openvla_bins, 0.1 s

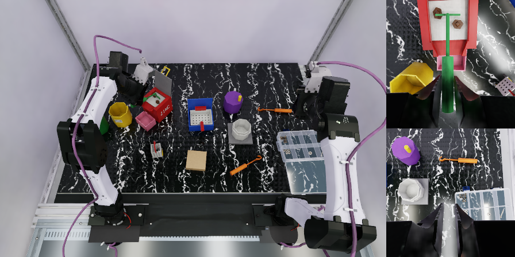R 347 -72 808, 1 -41 91, 100 -1 -1, 11. L -218 -111 984, 34 8 94, 76 56 -33, 16. Camera 952, -1 -51 -86

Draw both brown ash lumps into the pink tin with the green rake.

128 128 128 128 128 128 30 126 130 126 127 128 127 0
